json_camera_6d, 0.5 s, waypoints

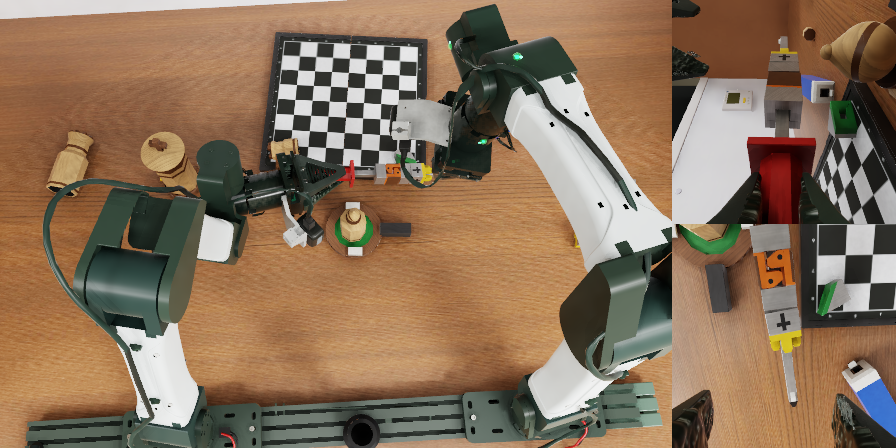R 150 -96 789, -19 23 96, 12 -96 26, 56. L 1 -75 859, 96 -23 18, -9 38 92, 20. Camera 895, -1 -33 -94
{"right": {"position": [0.150, -0.096, 0.789], "rotation": [-0.976, -0.160, -0.151, 0.118, -0.960, 0.255], "gripper": 0.056}, "left": {"position": [0.001, -0.075, 0.859], "rotation": [0.283, 0.897, -0.341, -0.086, 0.378, 0.922], "gripper": 0.020}}

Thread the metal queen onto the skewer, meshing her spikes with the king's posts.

{"right": {"position": [0.185, -0.091, 0.793], "rotation": [-0.833, -0.544, 0.103, 0.552, -0.808, 0.205], "gripper": 0.056}, "left": {"position": [-0.010, -0.082, 0.855], "rotation": [0.324, 0.908, -0.267, -0.115, 0.318, 0.941], "gripper": 0.000}}
